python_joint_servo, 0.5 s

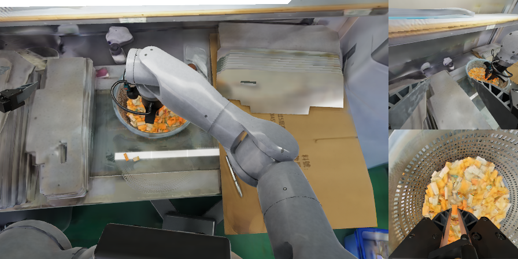R joints 146 97 -159 -60 -35 59 85, 407 134 57, 1 8 -100, 100 -1 0, 9. L joints 152 -36 -161 -118 -57 41 -37, 357 407 294, 77 -30 -57, -36 -93 0, 83. Camera 95 -22 824, 33 4 -94, 11 -99 0
right.servo_j([2.541, 1.687, -2.766, -1.043, -0.618, 1.032, 1.482])
right.gripper.move(0.009)
left.servo_j([2.660, -0.633, -2.810, -2.068, -0.999, 0.708, -0.644])
left.gripper.move(0.083)

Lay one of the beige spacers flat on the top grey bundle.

right.servo_j([2.536, 1.701, -2.762, -1.022, -0.618, 1.018, 1.476])
right.gripper.move(0.024)
